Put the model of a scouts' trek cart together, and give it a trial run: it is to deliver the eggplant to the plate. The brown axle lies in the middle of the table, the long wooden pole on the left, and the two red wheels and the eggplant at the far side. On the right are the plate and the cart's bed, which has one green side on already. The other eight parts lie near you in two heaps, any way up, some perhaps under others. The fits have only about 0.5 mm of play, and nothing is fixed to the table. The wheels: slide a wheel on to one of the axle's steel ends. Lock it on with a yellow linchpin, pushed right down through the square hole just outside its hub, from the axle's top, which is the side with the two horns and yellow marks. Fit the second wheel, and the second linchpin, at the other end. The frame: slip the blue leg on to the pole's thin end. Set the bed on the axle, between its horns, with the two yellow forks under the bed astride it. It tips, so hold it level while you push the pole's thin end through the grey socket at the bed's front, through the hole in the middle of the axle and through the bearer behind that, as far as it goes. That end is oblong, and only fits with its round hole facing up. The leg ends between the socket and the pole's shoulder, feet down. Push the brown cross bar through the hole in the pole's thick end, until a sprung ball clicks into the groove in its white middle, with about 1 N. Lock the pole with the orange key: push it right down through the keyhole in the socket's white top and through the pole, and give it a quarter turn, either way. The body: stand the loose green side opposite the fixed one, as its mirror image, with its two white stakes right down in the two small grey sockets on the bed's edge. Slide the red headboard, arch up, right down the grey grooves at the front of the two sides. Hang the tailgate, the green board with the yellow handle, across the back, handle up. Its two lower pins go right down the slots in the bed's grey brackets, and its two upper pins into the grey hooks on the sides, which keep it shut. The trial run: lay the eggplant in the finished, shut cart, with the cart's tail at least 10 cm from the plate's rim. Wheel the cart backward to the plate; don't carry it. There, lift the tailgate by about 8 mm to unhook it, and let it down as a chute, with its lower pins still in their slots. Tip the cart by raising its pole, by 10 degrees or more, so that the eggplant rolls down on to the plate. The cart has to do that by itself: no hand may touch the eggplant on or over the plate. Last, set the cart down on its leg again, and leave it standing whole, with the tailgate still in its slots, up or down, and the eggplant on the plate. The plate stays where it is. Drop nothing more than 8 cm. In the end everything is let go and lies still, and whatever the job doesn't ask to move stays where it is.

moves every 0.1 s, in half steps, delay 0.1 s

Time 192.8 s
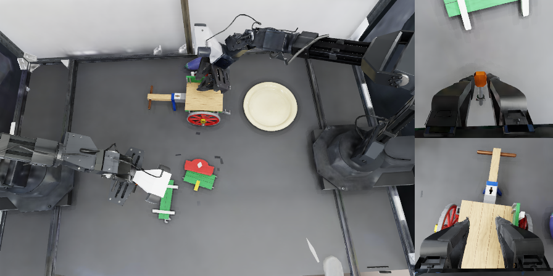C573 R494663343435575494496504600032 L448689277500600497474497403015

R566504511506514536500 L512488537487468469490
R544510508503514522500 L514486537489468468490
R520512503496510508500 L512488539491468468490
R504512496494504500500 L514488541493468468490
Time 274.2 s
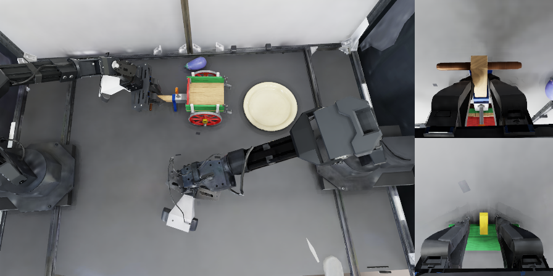C573 R491702268498600506407496535031 L466690342551586497502502600015

hold
hold
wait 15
R500500500500500500468
R500500500500500500468
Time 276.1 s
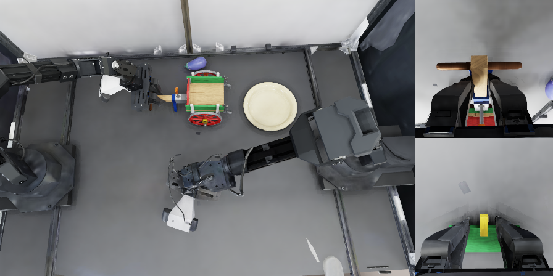C573 R491702268498600506407496535018 L466690342551586497502502600015

R500500502500502500482
R500500500500500500491
R500500500500500500491
R500500500500500500491
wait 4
R500466502500502504491
R500430504500502506491
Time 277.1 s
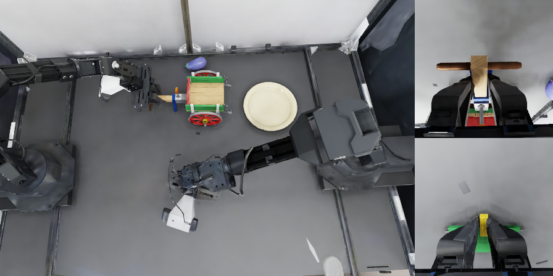C573 R491702268498600507407496536009 L466690342551586497502502600015

R503412518503508520491
R510412534507512532491
R514424543506514542491
R516436549506514544491
